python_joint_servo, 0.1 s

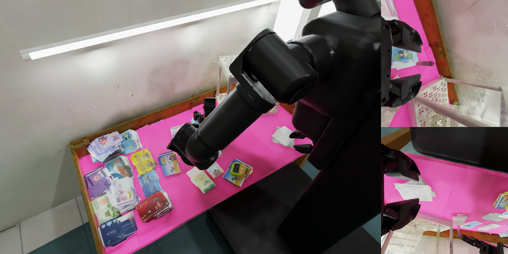R joints 22 -53 74 -113 43 54 -27, 112 -201 43, 72 20 -66, 64 17 75, 44. L joints -19 35 -66 -78 41 -10 14, 466 73 73, 78 -45 -44, -50 -86 0, 56. Camera -261 588 919, 59 -34 -73, -50 -86 0
right.servo_j([0.387, -0.931, 1.291, -1.980, 0.758, 0.951, -0.467])
right.gripper.move(0.044)
left.servo_j([-0.336, 0.614, -1.152, -1.353, 0.710, -0.178, 0.243])
left.gripper.move(0.056)

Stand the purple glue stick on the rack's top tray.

right.servo_j([0.419, -0.943, 1.294, -1.992, 0.754, 0.957, -0.494])
right.gripper.move(0.045)
left.gripper.move(0.055)
